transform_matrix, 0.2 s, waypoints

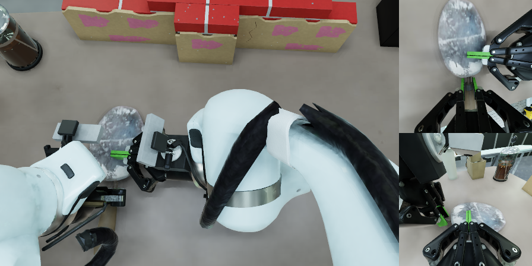R 433 158 43, 18 91 -37, 98 -20 -2, 0. L 361 177 33, 12 -20 -97, -10 -98 19, 23. Camera 300 5 650, 27 0 -96, -5 -100 -1
right matrix: 0.089 0.980 0.178 0.433 0.358 -0.198 0.912 0.158 0.929 -0.017 -0.369 0.043; gripper: 0.000
left matrix: 0.989 -0.096 0.116 0.361 -0.071 -0.977 -0.201 0.177 0.132 0.190 -0.973 0.033; gripper: 0.023

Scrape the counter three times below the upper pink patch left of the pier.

right matrix: 0.092 0.981 0.172 0.432 0.369 -0.194 0.909 0.156 0.925 -0.020 -0.380 0.035
left matrix: 0.989 -0.096 0.115 0.362 -0.072 -0.977 -0.201 0.177 0.132 0.190 -0.973 0.033; gripper: 0.000
